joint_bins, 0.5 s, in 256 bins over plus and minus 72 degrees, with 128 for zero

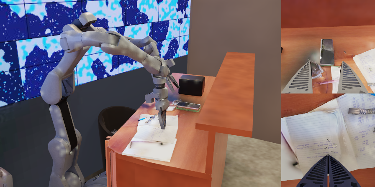R joints 54 -20 -134 -78 -7 26 50, 559 -130 45, 13 -8 -99, 12 99 -6, 0. L joints 51 73 -2 -124 -117 53 52, 524 310 137, 58 -6 -81, -8 -100 1, 95. Camera 966 -1674 837, -31 89 -34, 94 33 0

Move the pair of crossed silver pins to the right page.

128 128 128 127 127 127 127 21 128 128 128 128 128 128 128 204
